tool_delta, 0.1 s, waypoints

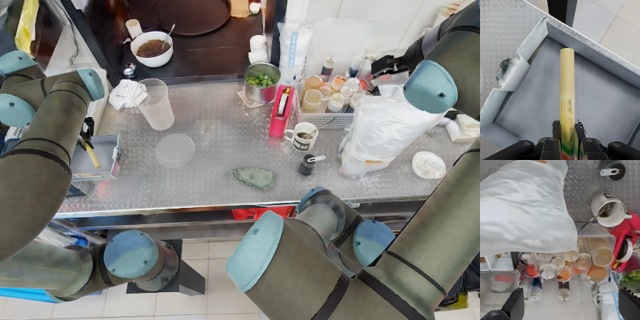R 372 501 523, -1 87 50, -100 0 -2, 88. L -526 746 483, 9 99 -14, -83 0 -55, 15. Camera 920, -2 87 49, 100 2 0

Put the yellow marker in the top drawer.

L495500530499500499485
